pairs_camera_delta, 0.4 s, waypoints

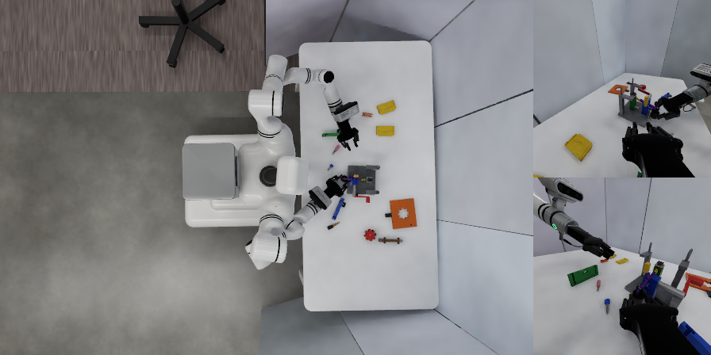R 328 12 1975, 69 -57 44, 67 74 -11, 30. L 357 -132 1911, 41 79 44, -88 47 -2, 21. Camera 2007, 0 -3 -100

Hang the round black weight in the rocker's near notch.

R: position x=+1 y=+0 z=+6 rotation rx=-0.2 ry=+0.0 rz=-0.1 grip=-11 | L: position x=+0 y=+0 z=+0 rotation rx=+0.0 ry=-0.1 rz=+0.0 grip=+1
